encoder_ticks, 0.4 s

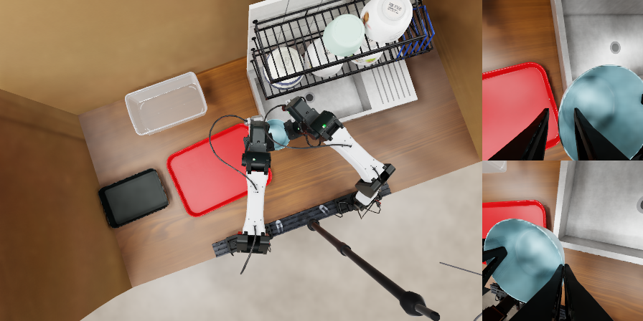R joints 27 114 117 -78 -5 24, 374 -39 218, 18 21 -96, 6 -98 -20, 3. L joints -22 100 93 -58 5 -15, 379 75 209, 36 -25 -90, -20 -96 19, 31. Camera 267 185 1306, 5 -1 -100, -34 -94 -1
2351,3340,3380,1161,1989,2325,3,1799,3189,3110,1390,2102,1882,31

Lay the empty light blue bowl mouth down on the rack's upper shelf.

2349,3340,3381,1162,1993,2309,1,1827,3169,3210,1265,2114,1909,32
